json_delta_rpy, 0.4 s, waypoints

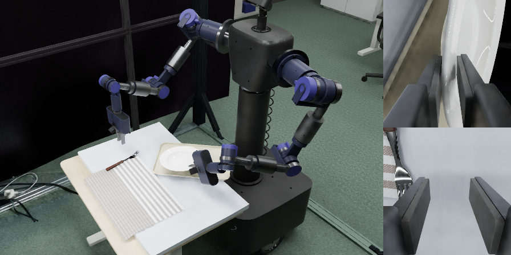R 570 -289 86, -1 0 -100, 12 -99 0, 30. L 388 89 81, -1 -82 -57, 0 -57 82, 11. Camera 1206 1301 1310, -46 -68 -56, -83 56 0

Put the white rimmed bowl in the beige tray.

{"right": {"position": {"x": 47.8, "y": 60.5, "z": -12.9}, "rotation": {"roll": 0.4, "pitch": -0.4, "yaw": 1.7}}, "left": {"position": {"x": -71.1, "y": -17.6, "z": -5.4}, "rotation": {"roll": -0.5, "pitch": -0.1, "yaw": -4.3}, "grip": 0.00}}
